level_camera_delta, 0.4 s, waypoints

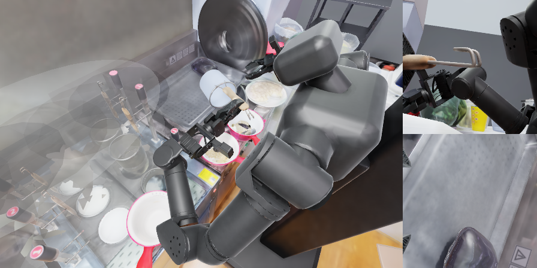R 249 570 911, -80 56 20, 15 -13 98, 70. L 147 466 529, 74 -25 62, 23 97 11, 14. Camera 951, 0 77 63, 100 0 0

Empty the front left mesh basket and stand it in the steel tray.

R500500500500500500501 L434451567456500467486
